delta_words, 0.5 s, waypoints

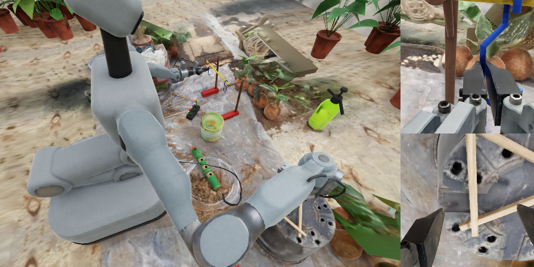R 367 757 183, 12 98 -12, 70 0 71, 65. L 64 844 1281, 89 12 43, 44 -9 -89, 5. Camera 1149, 0 80 60, 100 0 0

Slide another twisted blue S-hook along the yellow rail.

R right 0 tipaway 0 close 1 L left 2 away 3 tipaway 0 close 5
